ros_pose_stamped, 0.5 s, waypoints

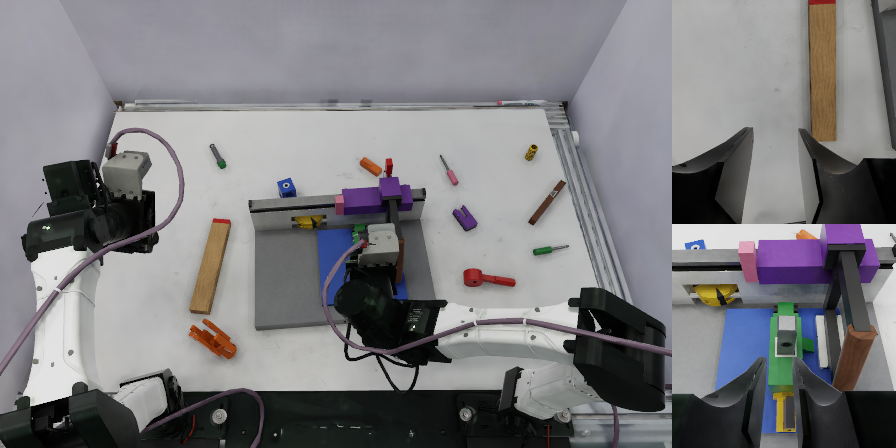R 245 -43 158, 97 7 -24, 7 -100 -1, 20. L 271 345 201, 64 -10 -76, -15 -99 0, 35. Camera -168 9 954, 52 0 -86, -1 -100 0
right_pose: {position: {x: 0.2453, y: -0.0435, z: 0.1577}, orientation: {x: -0.788, y: -0.024, z: -0.614, w: 0.028}}
right_gripper: {position: 0.0200}
left_pose: {position: {x: 0.2709, y: 0.3446, z: 0.2011}, orientation: {x: 0.936, y: -0.073, z: 0.343, w: 0.026}}
left_gripper: {position: 0.0353}

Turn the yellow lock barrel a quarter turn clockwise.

right_pose: {position: {x: 0.2303, y: -0.0216, z: 0.1240}, orientation: {x: -0.852, y: -0.035, z: -0.522, w: 0.022}}
right_gripper: {position: 0.0000}
left_pose: {position: {x: 0.2710, y: 0.3448, z: 0.2007}, orientation: {x: 0.936, y: -0.076, z: 0.342, w: 0.027}}
left_gripper: {position: 0.0355}
